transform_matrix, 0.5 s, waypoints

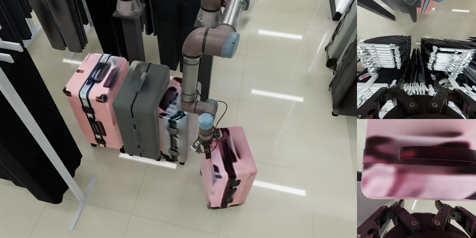R -610 -369 490, -1 -7 -100, -92 -38 3, 88. L 376 319 1382, 48 2 -87, -3 100 1, 88. Camera -1523 -431 1997, 59 15 -80, 23 -97 -1
right matrix: 0.380 -0.925 -0.006 -0.610 -0.923 -0.379 -0.071 -0.369 0.064 0.033 -0.997 0.490; gripper: 0.088
left matrix: -0.874 -0.033 0.485 0.376 -0.024 0.999 0.024 0.319 -0.485 0.009 -0.874 1.382; gripper: 0.088

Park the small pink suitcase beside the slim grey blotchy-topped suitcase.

right matrix: 0.381 -0.924 -0.008 -0.610 -0.922 -0.380 -0.071 -0.368 0.063 0.034 -0.997 0.498
